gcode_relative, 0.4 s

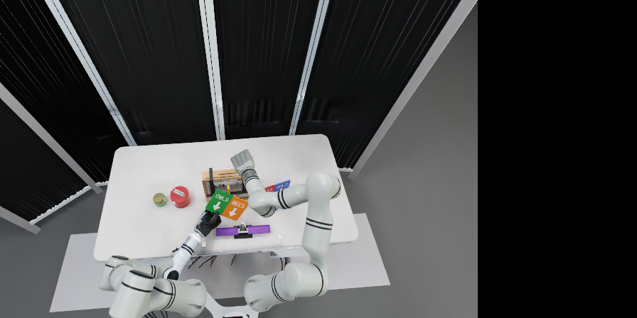R 458 -85 259, 3 10 -99, 92 39 7, 25, tips -16 97 109, -32 119 134, -29 87 77, -41 86 60, -60 81 54. L 328 25 166, 24 -54 80, 92 -13 -37, 4, tips 13 98 103, 39 104 132, 36 84 80, 49 85 63, 64 81 53. Camera -121 -46 1233, 55 -2 -83, -6 -100 -1

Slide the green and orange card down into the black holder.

T1 G91 G1 X-36.5 Y21.2 Z1.8 A-2.3 B12.0 C-11.2 S28.3
T2 G91 G1 X-0.4 Y0.4 Z-0.2 A-0.1 B0.3 C0.3 S0.0
